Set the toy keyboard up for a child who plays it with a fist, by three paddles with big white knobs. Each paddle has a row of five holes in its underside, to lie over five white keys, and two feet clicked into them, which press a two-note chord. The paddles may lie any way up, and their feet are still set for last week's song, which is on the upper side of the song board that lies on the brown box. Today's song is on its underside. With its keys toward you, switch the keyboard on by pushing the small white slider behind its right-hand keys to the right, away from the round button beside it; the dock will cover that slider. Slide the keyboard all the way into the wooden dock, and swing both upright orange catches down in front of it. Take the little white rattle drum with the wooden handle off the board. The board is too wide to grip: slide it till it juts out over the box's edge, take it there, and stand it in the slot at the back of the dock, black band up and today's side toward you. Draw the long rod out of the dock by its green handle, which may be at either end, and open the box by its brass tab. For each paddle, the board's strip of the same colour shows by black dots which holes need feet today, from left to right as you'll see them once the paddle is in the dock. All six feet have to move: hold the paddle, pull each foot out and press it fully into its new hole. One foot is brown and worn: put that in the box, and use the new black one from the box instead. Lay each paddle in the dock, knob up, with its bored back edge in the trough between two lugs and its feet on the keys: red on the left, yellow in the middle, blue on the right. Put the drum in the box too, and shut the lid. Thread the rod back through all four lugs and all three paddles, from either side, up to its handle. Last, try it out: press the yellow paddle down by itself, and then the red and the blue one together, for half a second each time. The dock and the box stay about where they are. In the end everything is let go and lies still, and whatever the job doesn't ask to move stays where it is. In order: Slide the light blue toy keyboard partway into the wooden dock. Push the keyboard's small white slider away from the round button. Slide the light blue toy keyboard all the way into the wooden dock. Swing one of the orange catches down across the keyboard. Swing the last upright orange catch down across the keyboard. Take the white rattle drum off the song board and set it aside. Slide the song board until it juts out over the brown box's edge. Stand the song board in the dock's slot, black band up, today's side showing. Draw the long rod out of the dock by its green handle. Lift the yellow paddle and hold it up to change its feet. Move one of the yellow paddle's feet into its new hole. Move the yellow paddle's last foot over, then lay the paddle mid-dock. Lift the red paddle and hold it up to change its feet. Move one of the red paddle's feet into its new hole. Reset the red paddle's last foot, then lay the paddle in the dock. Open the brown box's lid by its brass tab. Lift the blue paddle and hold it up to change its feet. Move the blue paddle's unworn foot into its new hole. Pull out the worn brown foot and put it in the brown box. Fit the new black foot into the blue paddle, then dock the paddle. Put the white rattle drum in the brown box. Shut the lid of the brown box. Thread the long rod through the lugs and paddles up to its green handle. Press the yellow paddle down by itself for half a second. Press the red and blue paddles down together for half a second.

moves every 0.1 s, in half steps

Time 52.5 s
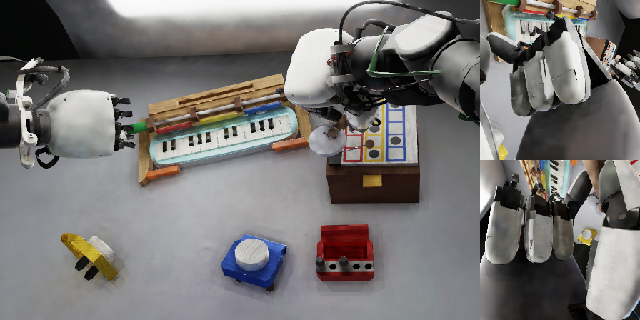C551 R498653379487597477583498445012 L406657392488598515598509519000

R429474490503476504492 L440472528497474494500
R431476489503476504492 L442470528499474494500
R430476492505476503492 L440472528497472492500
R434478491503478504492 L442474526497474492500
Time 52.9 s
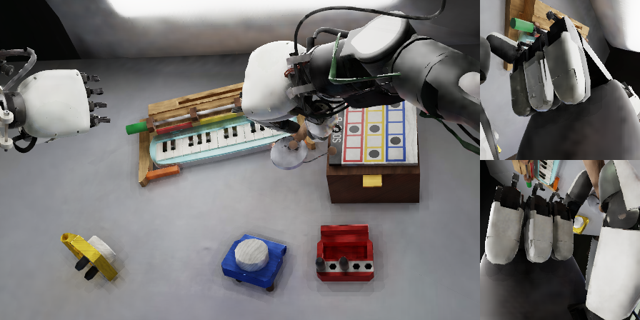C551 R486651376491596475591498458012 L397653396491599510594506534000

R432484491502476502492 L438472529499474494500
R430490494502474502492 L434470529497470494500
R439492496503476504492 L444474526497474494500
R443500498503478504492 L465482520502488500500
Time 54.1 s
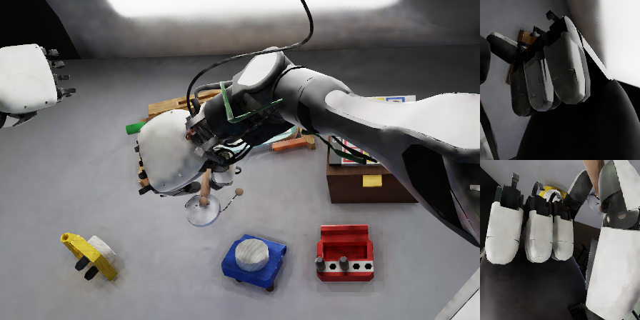C551 R448664368504596474600498509012 L383647402493600506585503553000

R464508500501488504492
R472502503501490504492
R475502506502490502492
R479502510502492502492
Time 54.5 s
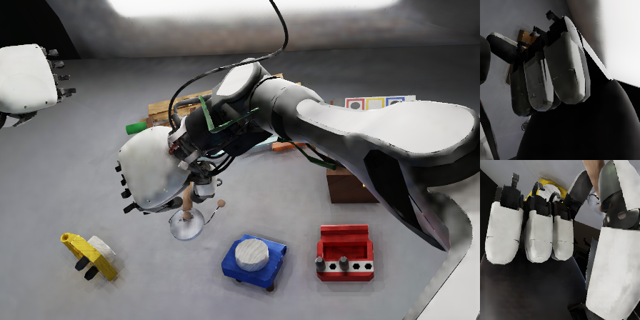C551 R441668365506596473598499520012 L383647402493600506585503552000

R484500511502494502492
R485498507
R488496510502496502492
R492494512
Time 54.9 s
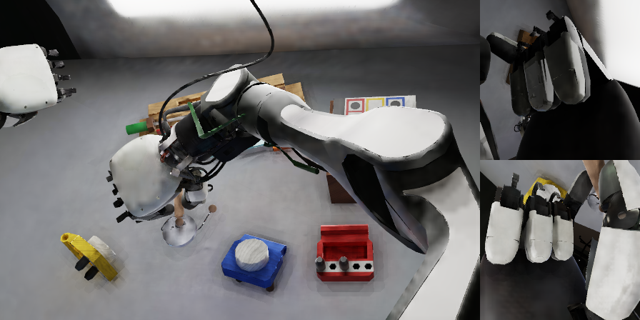C551 R436670364508596474597499525012 L384647402493600506585503552000

R492494514502498502492
R494494511502498502492
R496492513502498502492
R500488514
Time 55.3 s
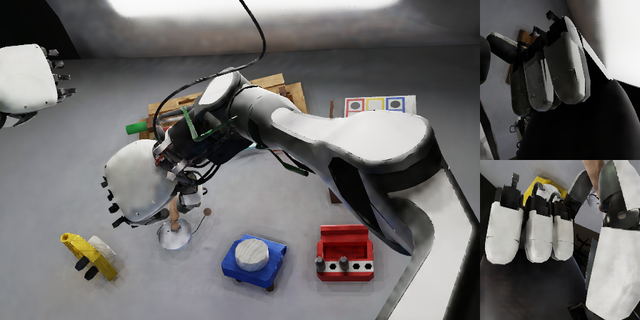C551 R434671364509596474596499529012 L384647402493600506585503552000

R505486515
R507486517
R507486517
R507486517
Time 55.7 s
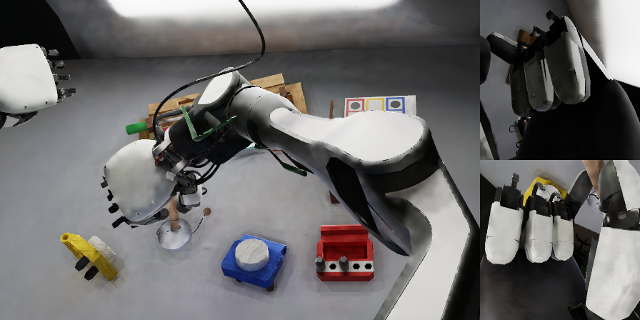C551 R434672364509596474596499529012 L384647402493600506585503552000

R506488513
R504490510
R501494506
R503498504
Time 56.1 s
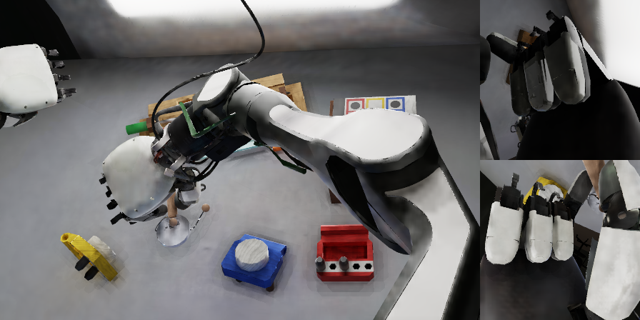C551 R434670365508596475596499529012 L384647402493600506585503552000

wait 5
R496512501500490500492
R494524501500482500492
R494524499500486498492
R490526491498492498492
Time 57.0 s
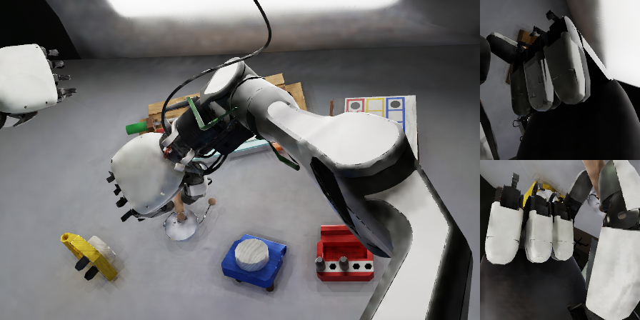C551 R435673367510597477594499535012 L384647402493600506585503552000

R490524490
R492524491
R495522495
R495520495
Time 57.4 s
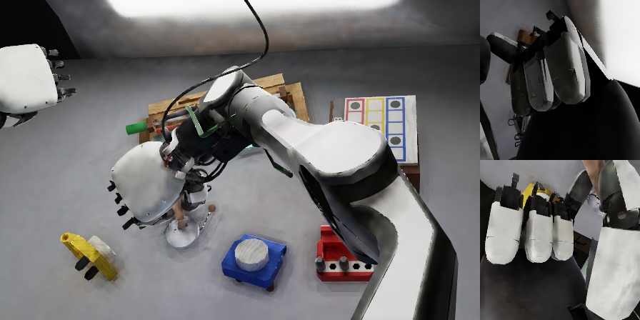C551 R435676367511597477593498536012 L384647402493600506585503552000

R495518493
R495518493
R497514492
R497510492
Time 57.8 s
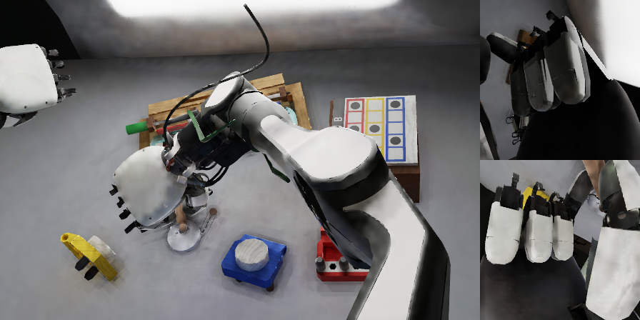C551 R434678366511597477593498536012 L384647402493600506585503552000

R497506494
R495504495
R497504494
R497504494
R497504494
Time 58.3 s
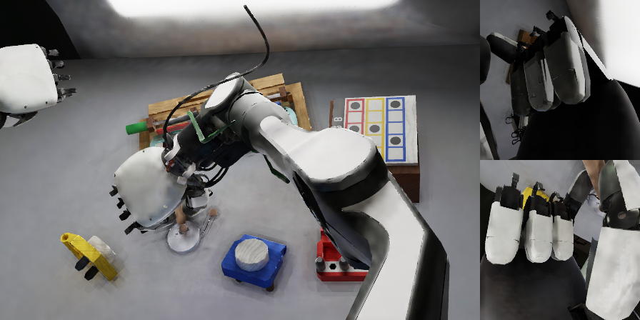C551 R434678366511597477593498536012 L384647402493600506585503552000

R497502496
hold
hold
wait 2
R500500500500498500523
